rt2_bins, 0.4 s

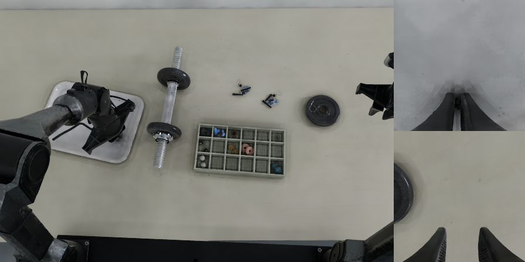R 347 -423 107, 3 -1 -100, -33 -94 0, 26. L 304 233 17, 0 -1 -100, 80 -60 0, 5. Camera 0 2 855, 36 2 -93, 3 -100 -1

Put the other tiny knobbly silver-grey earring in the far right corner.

0 128 128 128 128 128 128 190 128 128 161 128 128 128 255
